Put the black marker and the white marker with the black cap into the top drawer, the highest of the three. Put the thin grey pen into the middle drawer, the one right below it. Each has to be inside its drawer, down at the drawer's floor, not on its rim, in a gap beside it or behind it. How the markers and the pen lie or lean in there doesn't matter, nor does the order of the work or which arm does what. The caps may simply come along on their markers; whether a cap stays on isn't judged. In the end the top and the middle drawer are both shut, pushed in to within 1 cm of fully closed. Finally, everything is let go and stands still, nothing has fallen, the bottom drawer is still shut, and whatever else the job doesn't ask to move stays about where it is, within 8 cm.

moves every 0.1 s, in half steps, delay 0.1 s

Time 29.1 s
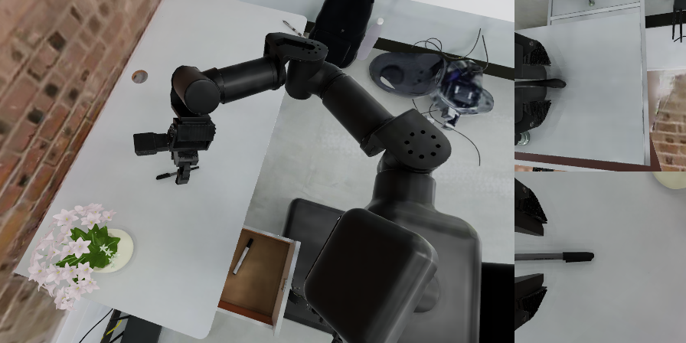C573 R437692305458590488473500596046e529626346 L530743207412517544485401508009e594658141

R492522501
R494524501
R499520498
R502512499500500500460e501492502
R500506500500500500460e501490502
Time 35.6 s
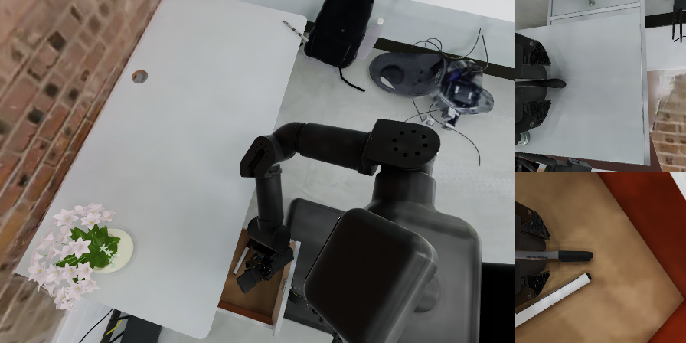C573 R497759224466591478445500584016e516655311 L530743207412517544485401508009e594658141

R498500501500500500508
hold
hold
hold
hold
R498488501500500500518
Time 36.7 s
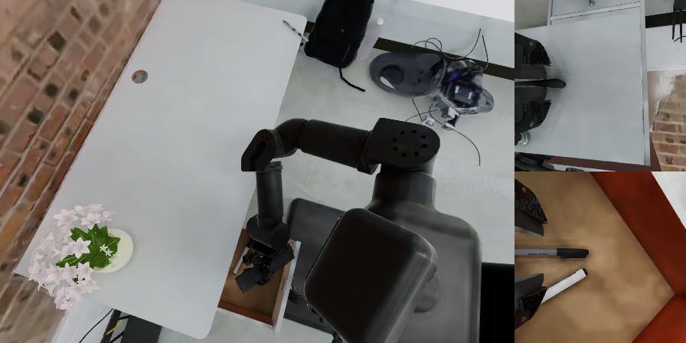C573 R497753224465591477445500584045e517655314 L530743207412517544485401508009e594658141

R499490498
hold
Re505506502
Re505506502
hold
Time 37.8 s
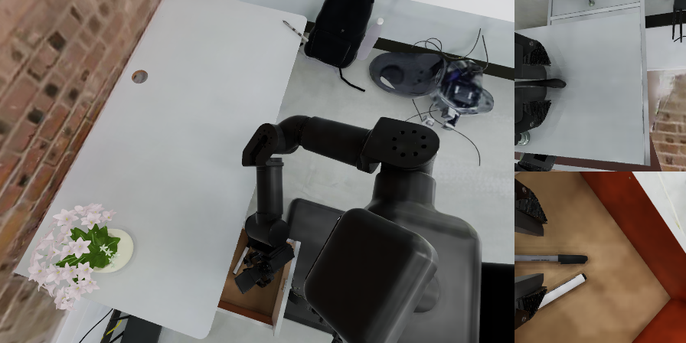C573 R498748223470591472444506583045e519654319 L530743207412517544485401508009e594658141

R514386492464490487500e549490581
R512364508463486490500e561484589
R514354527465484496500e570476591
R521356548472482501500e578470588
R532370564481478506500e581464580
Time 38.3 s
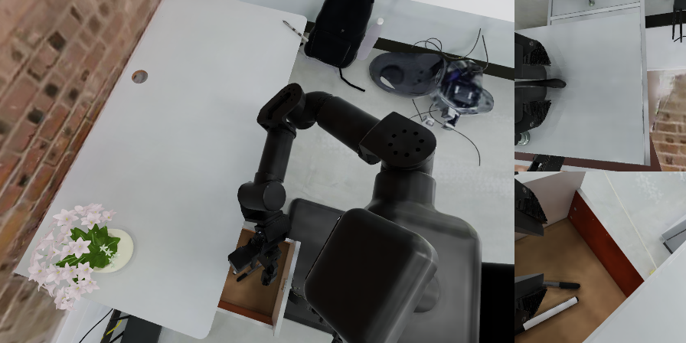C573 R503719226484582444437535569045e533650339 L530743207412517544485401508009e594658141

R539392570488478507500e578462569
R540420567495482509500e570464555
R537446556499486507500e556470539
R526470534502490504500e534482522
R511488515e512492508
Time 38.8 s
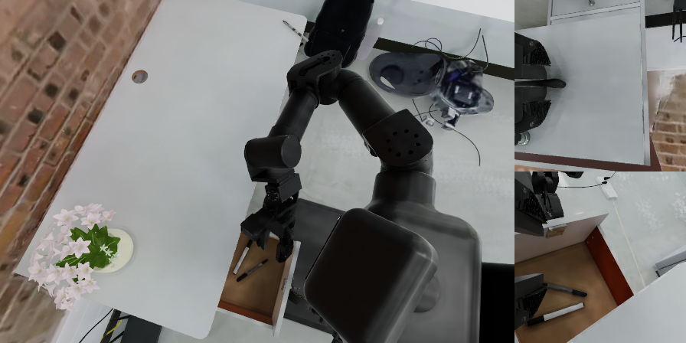C573 R513698242490577437425536556045e549642353 L530743207412517544485401508009e594658141

R502498504
hold
hold
hold
R496498502e505500502
R489492505496500502500e510504502
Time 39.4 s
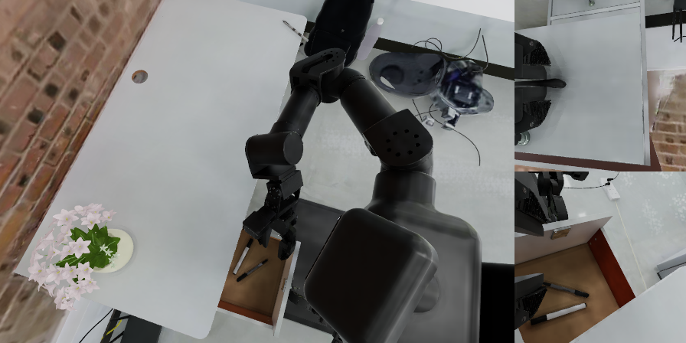C573 R514697243490577437424536555045e550641354 L530743207412517544485401508009e594658141

R477486508493500503500e517508504
R468482516493502503500e521512504
R461476526491502504500e523514503
R455474537491504504500e530514504
R452474549490506502500e535514504
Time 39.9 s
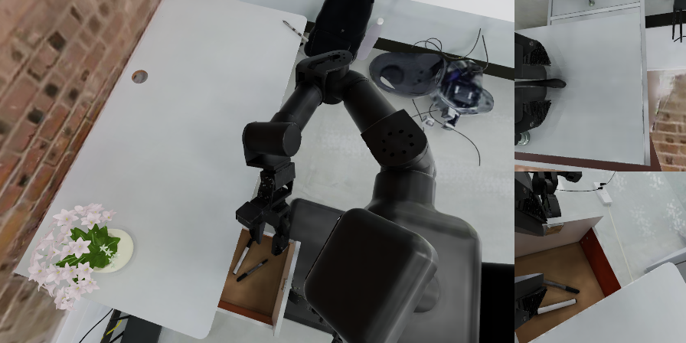C573 R508692246489572432423537552045e555644355 L530743207412517544485401508009e594658141

R453472562491506500500e537514504
R457474577493508499500e538514503
R461474587495512498500e543512503
R471476593495514493500e544508505
R478476595494514492500e544504505
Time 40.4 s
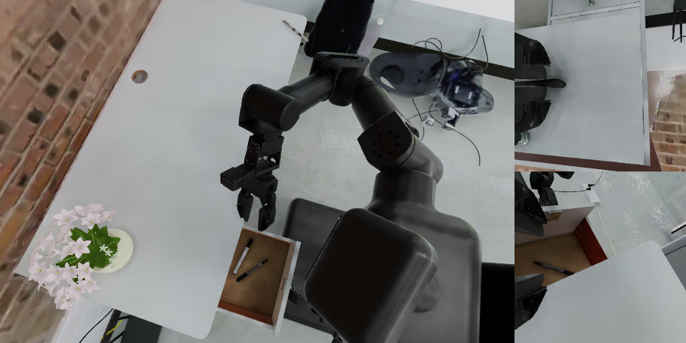C573 R499686264486568428426542553045e564647356 L530743207412517544485401508009e594658141

R486476593494516492500e543502503
R495478587495516493500e540502502
R499480579495514493500e536500502
R502482565495512493500e527498501
R502486549498510495500e518498501
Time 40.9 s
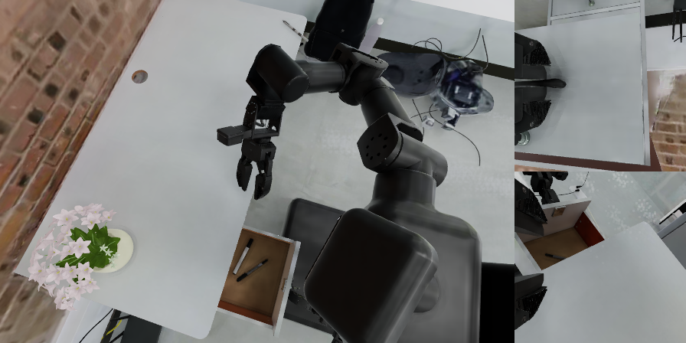C573 R497680286482565426437549559045e574647357 L530743207412517544485401508009e594658141

R502492530498506496500e512498501
R501496513e504500500
R500500504
hold
hold
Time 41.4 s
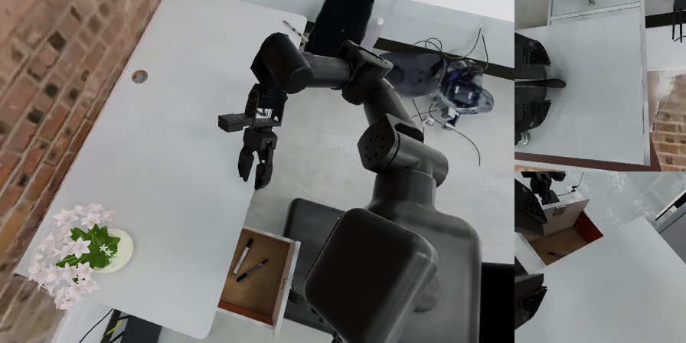C573 R497679290481565427439551561045e576647357 L530743207412517544485401508009e594658141

hold
R489502516500506500500e502502499
R462508558505520502500e509500500
R431516622511538504500e518496501
R416520692518556505500e528492503
R425522753522570506500e537488504
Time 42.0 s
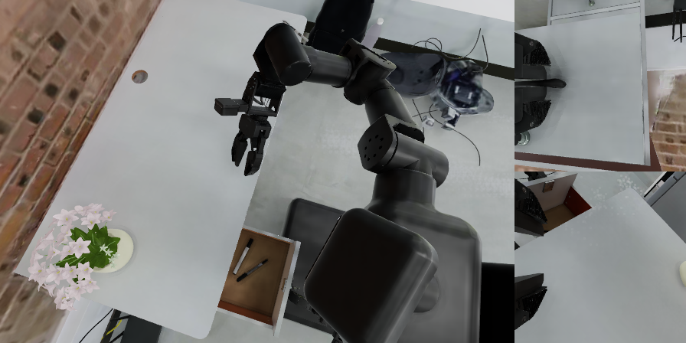C573 R488681307467569436450545574045e578646357 L530743207412517544485401508009e594658141

R453522808528582503500e540486502
R505520842530586498500e541482504
R520508712516552497500e525488502
R556504709515552495500e525486502
R611508779525572491500e533482501
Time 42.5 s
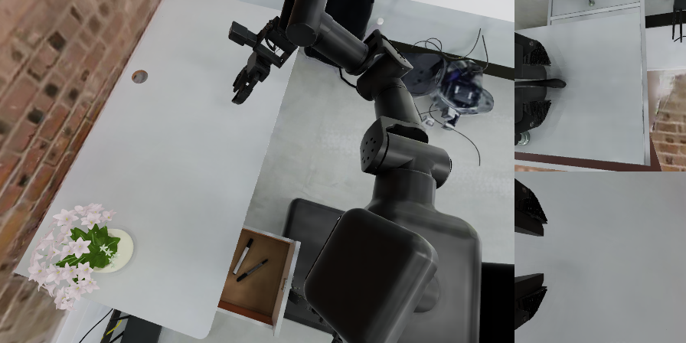C573 R483686375441578482504526597045e586643357 L530743207412517544485401508009e594658141

R590502707519554494500e525484502
R613498673514548492500e522484501
R667496713520560487500e525480502
R709490723521568484500e527476501
R688492656513554485500e522480501
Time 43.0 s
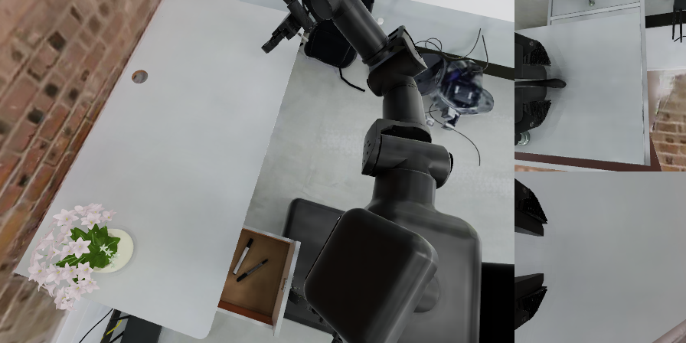C573 R517686433451583528555504583045e593639358 L530743207412517544485401508009e594658141

R649490607509540490500e516482502
R591492558506524493500e509488500
R536496522501510497500e504496500
R509498505
hold
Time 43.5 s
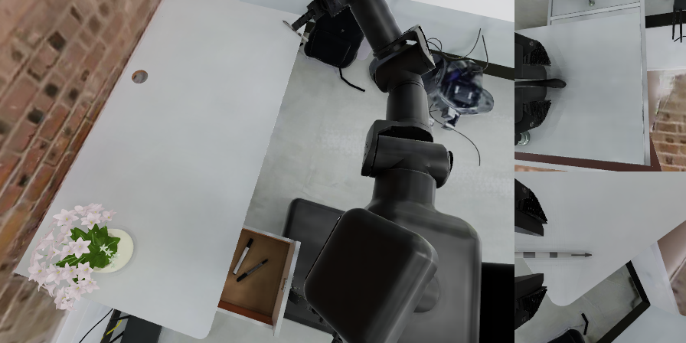C573 R543685452466584543574495567045e596636358 L530743207412517544485401508009e593658141

hold
hold
R495510504501500502500 L491500504
R492520508500500504500 L480500509
R491528510 L470500511
R491526510500500504500 L464500513
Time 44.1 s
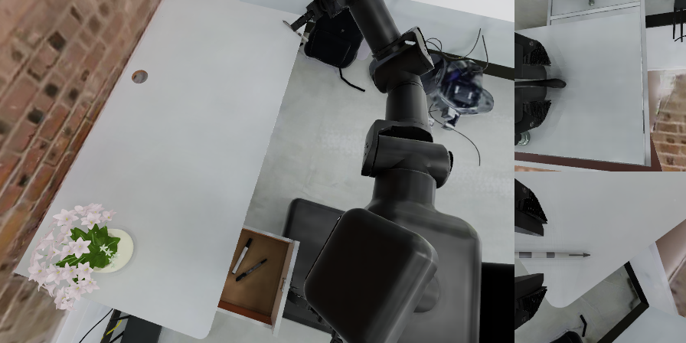C573 R542687453465583543574496567045e595637358 L528743207412517544485402509009e593658141

R491526510500500504500 L466500513
R491528510498500505500e496494502 L466500513
R491528510e495492504 L466500513
R501520513500500500500 L472500510
R500514504 L474500509
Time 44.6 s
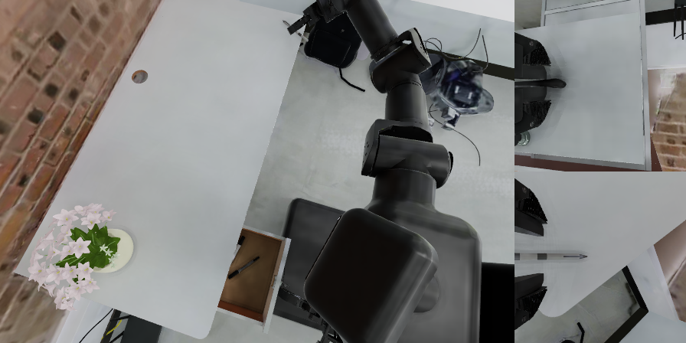C573 R540694456462582542574500567045e594637358 L520743210412517544485402509009e591661140

R496506502 L472500510
R496506502 L466500513
R496508502 L466500513
R498508501 L466500513
R498510501 L466500513
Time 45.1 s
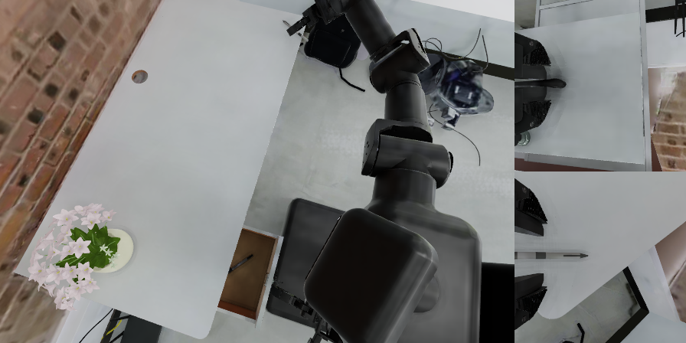C573 R540695456461582542574500568045e593637358 L514743212412517544485402509009e589662141

R498510501 L466500513
R498508501 L474500509
R498504501500500500464 L474500509
R498502501500500500464 L472500510
R498500501500500500471 L466500513
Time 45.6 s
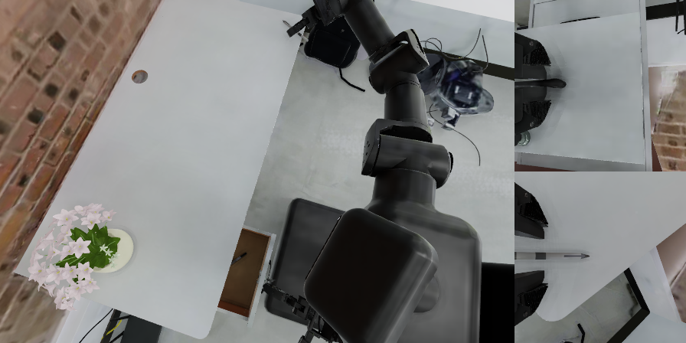C573 R539696457461582542574500568030e593637358 L508743213412517544485401509009e587665141

R500502500498500501488 L466500513
L468500512
R501504497 L468500512
R501504497 L468500512
L474500509
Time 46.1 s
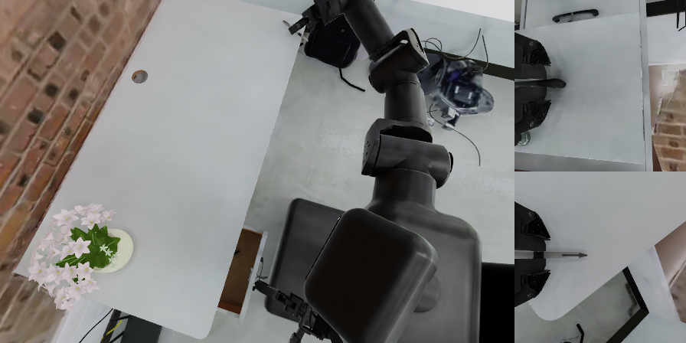C573 R539696457461582542574500568009e593637358 L500743216412517544485401509009e584668142

R501504497500500500492 L474500509
R499502498500500500492 L470500511
R502504499500500500494 L466500513
R502504499500500500494 L468500512
R502504499500500500494 L468500512
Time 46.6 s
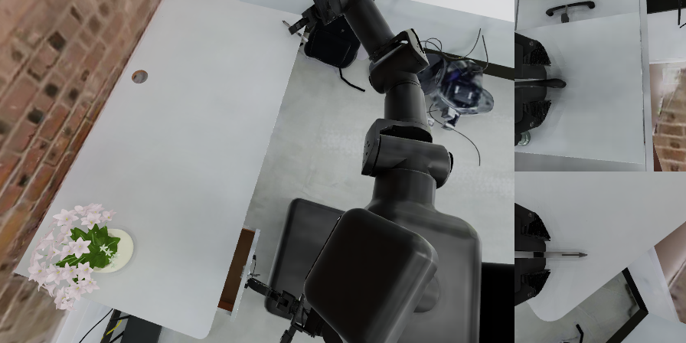C573 R539696457461582542574500568007e593637358 L494743218412517544485401509009e581670142

L468500512
L468500512
L474500509
L474500509
L472500510
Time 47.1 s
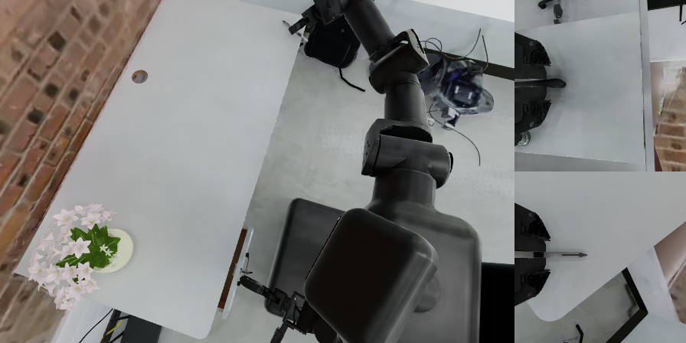C573 R539696457461582542574500568007e593637358 L488743220412517544485401509009e578673143

Re503492501 L468500512
Re503492501 L468500512
R506504499 L468500512
R506502499 L468500512
R506502499 L468500512
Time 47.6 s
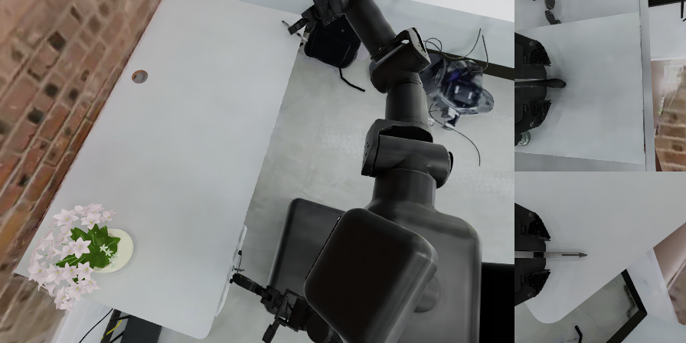C573 R538696457460581542573501568007e594637358 L481743222412517544485401509009e575675145

R504504500 L474500509
R504502500 L474500509
R504502500 L472500510
R504502500 L468500512
R504502500 L468500512
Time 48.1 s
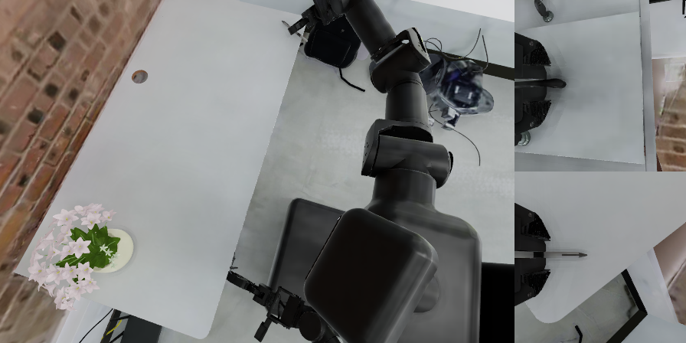C573 R538696457460581542573501568007e594636358 L474743224412517544485401509009e572678146

R504502500 L468500512
R504502500 L468500512
R504502500 L470500511
R504502500 L475500509
R504502500 L487500506502500499523
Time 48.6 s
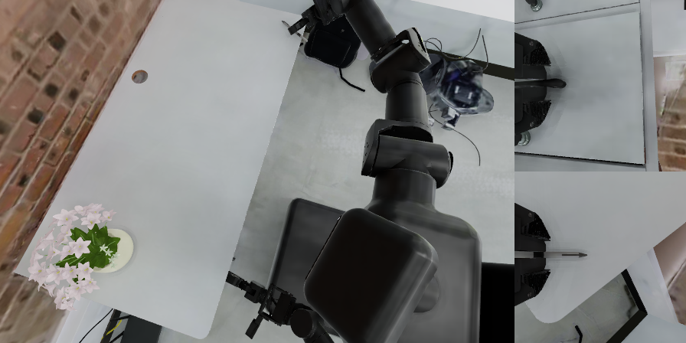C573 R538696457460581542573501568007e594636358 L467743226412517544485401509009e568680148

R504502500 L495500502502500499524
R504502500 L496500500502500499521
R504502500 L493498494500498500509
R504502500 L492498492
R504502500 L492498492
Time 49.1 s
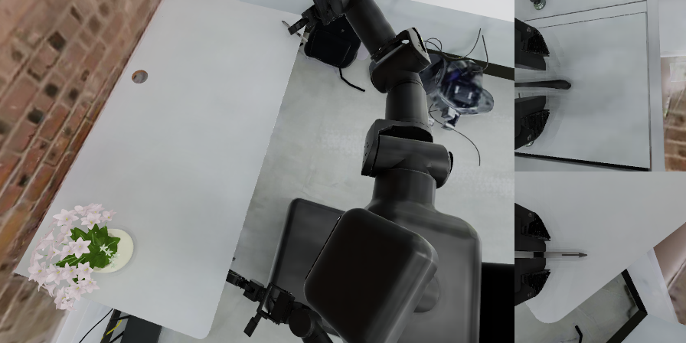C573 R538696457460581542573501568007e594636358 L467744227412517545485402508031e568681148

R504502500 L493498494
R504502500 L494498496
R504490500 L506492493500500500525
R504480500 L516486491500500500525
R501468502 L525486487499500498520
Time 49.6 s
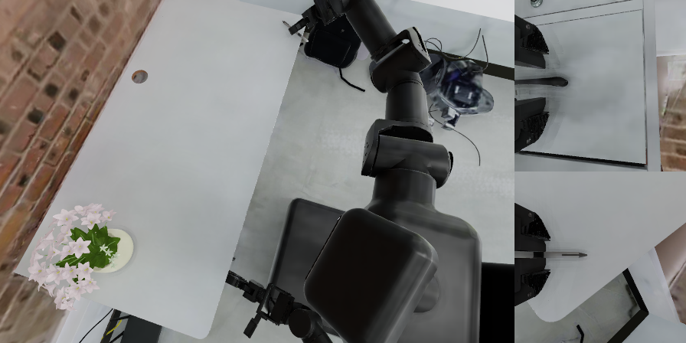C573 R539696456461582542574501567007e594636358 L467742226412517545485401508041e568680147

R493458505 L526486489499500498508
R491452508 L526484489
R492454506 L526484489
R492456506 L525486487
R492454506 L525486487
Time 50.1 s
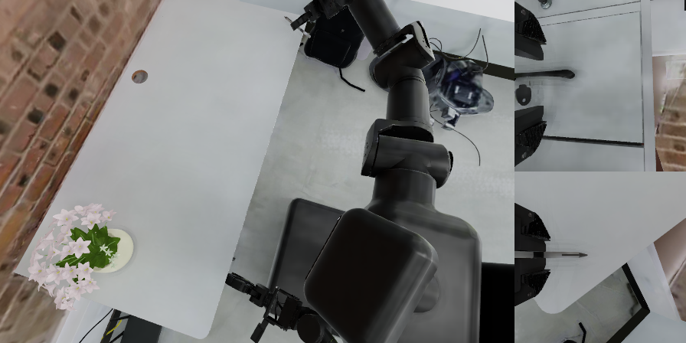C573 R540690456462583541574501567007e594633359 L473738224412518544484402508055e572676144

R492466506 L516490493
R492478506 L507496497
R491486504
R491486504
R492486506
R493488505
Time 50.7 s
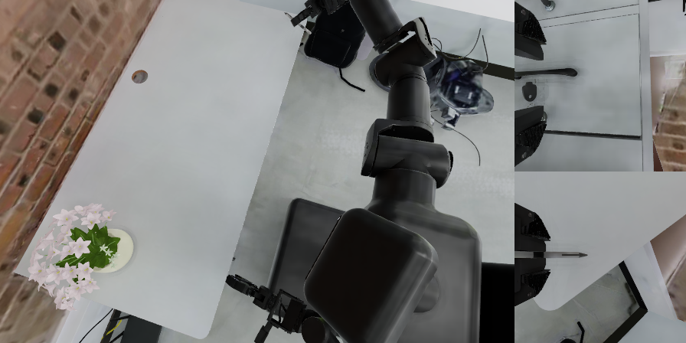C573 R540686456462582542574500567007e594631360 L475737223412518544484402508055e574674142

R496492502
R498496501
Re503492501
hold
R506500504
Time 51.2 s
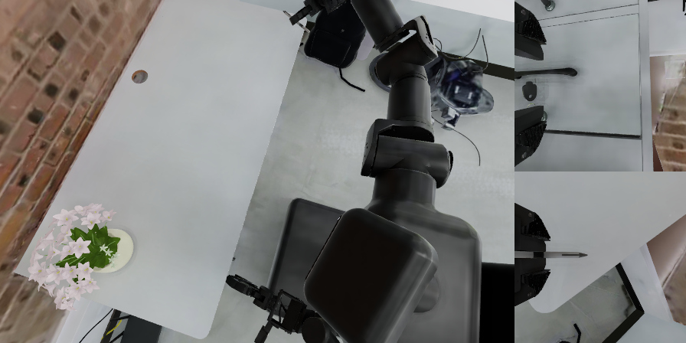C573 R539685456460582542573501568007e594630360 L476737222412518544484402508055e574674142

hold
hold
hold
hold
hold
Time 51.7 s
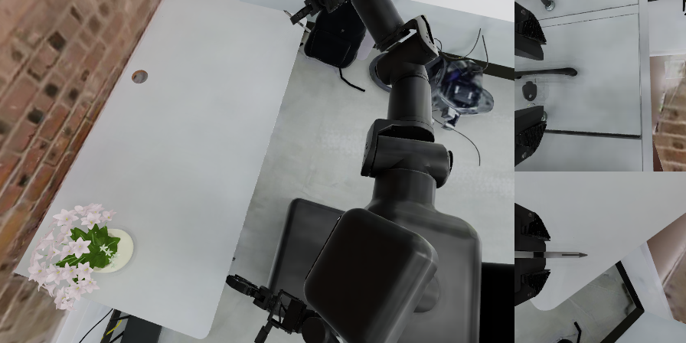C573 R539684457461582542574500568007e594630360 L476737222412518544484402508055e574674142

hold
hold
L499508498e500504504
L498532495497498499500e497510514
L494568492493494494500e491522530
L491596489492492491500e486530543
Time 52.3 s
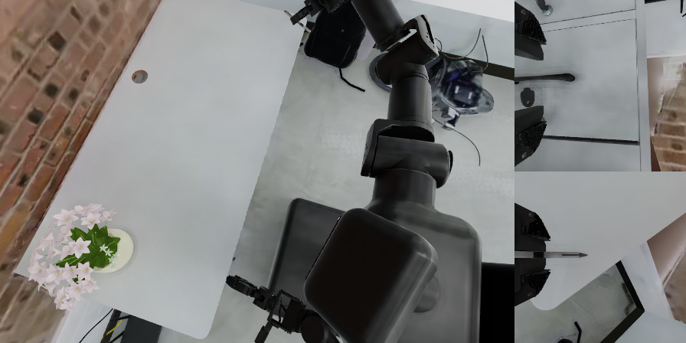C573 R539685457461582542574500568007e594630360 L475741221412519543484402510055e573676144

L492612491491492489500e481534552
L494620492492492486500e477536558
L497620493491492484500e474534561
L500614496491492484500e473532562
L504600500494494485500e472528560
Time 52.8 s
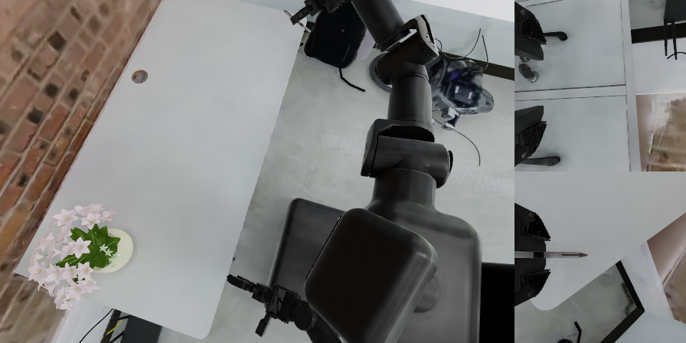C573 R539685457461582542574500568007e594630360 L475769218412532535472405516055e569683157

L504582505496494486500e473522553
L504562505496494491500e477516543
L503536507498498495500e483510527
L502516505e493504509
L502506504
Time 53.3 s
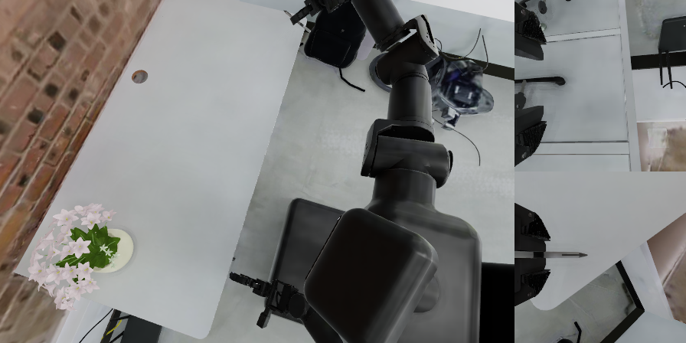C573 R539685457461582542574500568007e594630360 L476785219413540530464409518055e564688167

L502504504
L502502504
L502502504
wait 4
L492506508503504501471
L485512515505508502470
L478512519506510504476
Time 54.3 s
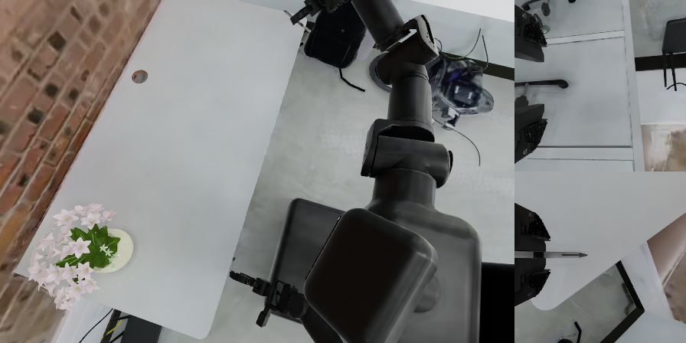C573 R539685457461582542574500568007e594630360 L475786220414540532464409518043e562688168

L477512517504510505490
L479514516503510503500e449510503
L479514516505510502500e445508504
L482508514504508505500
L480506513
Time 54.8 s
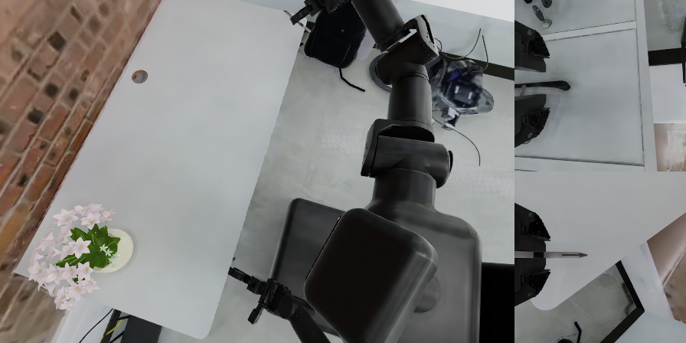C573 R539685457461582542574500568007e594630360 L470790224416537541467407516027e552691169

L478508514
L480504513
L489502505500500500473
L498500501500500500473e492500492
L500500500500500500481
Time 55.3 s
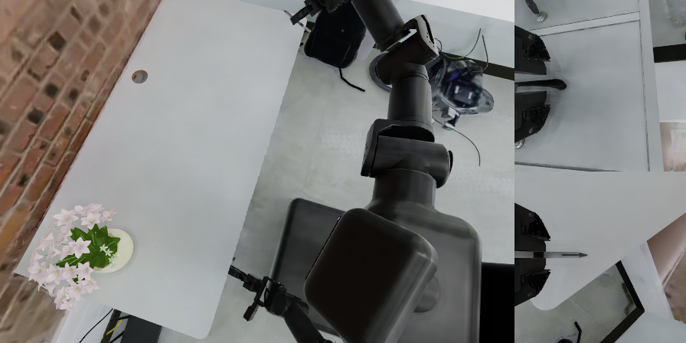C573 R539685457461582542574500568007e594630360 L467791226416536542468407516014e547691173

L500500500500502500491
L500500500500502500491
L500500500500500500491
L512500497
L523500492
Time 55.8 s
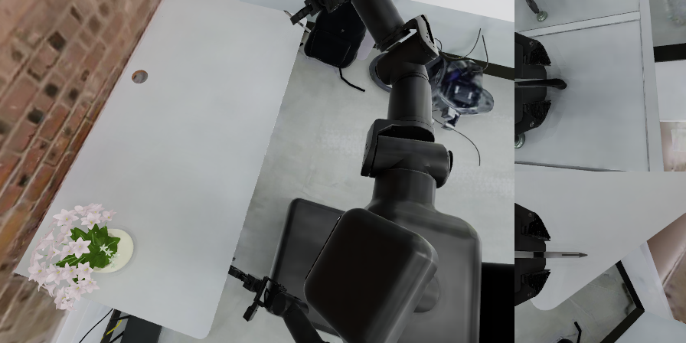C573 R539685457461582542574500568007e594630360 L467791226417535542468406516009e546691172

L533502490
L536502488
L536502488
L536502488
L535502489
